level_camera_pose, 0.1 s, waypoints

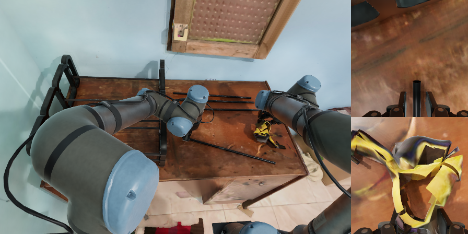R 536 801 544, -12 99 3, -96 -12 25, 50. L 137 830 458, -1 100 0, 25 0 97, 27. Camera 856, 8 82 56, 99 -10 0
R634700386488599503404488525050 L534707365499600500525500597027

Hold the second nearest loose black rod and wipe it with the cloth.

R634700386489599503404488525012 L535700369499600500525500597027
